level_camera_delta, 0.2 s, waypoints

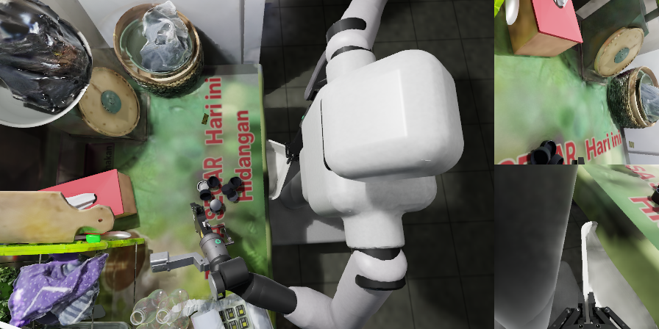R 161 1087 237, -39 50 -77, -92 -19 34, 3. L -156 865 57, -42 60 68, 5 -73 68, 0. Camera 1041, 0 98 21, 100 0 0

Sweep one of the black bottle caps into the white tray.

R494498489499488501497 L502507510505501493500
